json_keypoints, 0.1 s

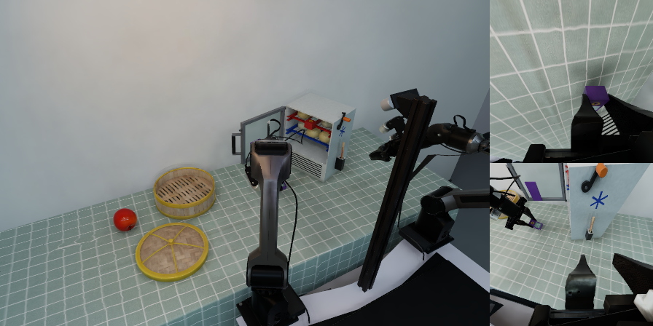R 224 -254 202, 72 19 -66, 26 -96 0, 52. L 389 48 56, 25 -26 -93, 95 -12 29, 34. Camera -441 580 841, 73 -37 -58, -45 -89 0
{"right": {"points": [137.2, -277.6, 281.3, 214.3, -219.5, 201.5, 233.2, -289.0, 201.7]}, "left": {"points": [358.7, 79.3, 167.8, 414.8, 45.1, 63.8, 363.6, 51.7, 48.1]}}

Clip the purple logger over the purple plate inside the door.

{"right": {"points": [137.0, -277.5, 281.2, 214.3, -219.5, 201.4, 233.3, -289.0, 201.8]}, "left": {"points": [358.7, 69.9, 189.0, 406.6, 43.4, 81.8, 389.2, 49.8, 74.3]}}
